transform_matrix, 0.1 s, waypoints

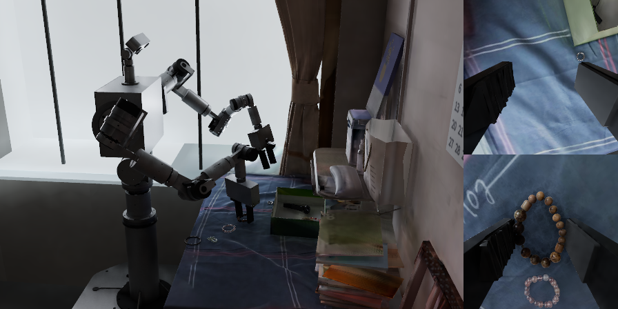R 380 -36 24, 9 10 -99, 76 -65 0, 50. L 465 250 143, 32 -13 -94, -35 -94 1, 64. Camera 512 -1773 921, -10 93 -34, 99 11 0
right matrix: 0.649 0.756 0.087 0.380 0.749 -0.654 0.104 -0.036 0.135 -0.002 -0.991 0.024; gripper: 0.050
left matrix: 0.879 -0.352 0.322 0.465 -0.328 -0.936 -0.129 0.250 0.347 0.008 -0.938 0.143; gripper: 0.064

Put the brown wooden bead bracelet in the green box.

right matrix: 0.694 0.708 0.133 0.409 0.691 -0.706 0.156 -0.034 0.204 -0.017 -0.979 0.067; gripper: 0.008
left matrix: 0.872 -0.359 0.332 0.465 -0.333 -0.933 -0.134 0.250 0.358 0.006 -0.934 0.143; gripper: 0.065
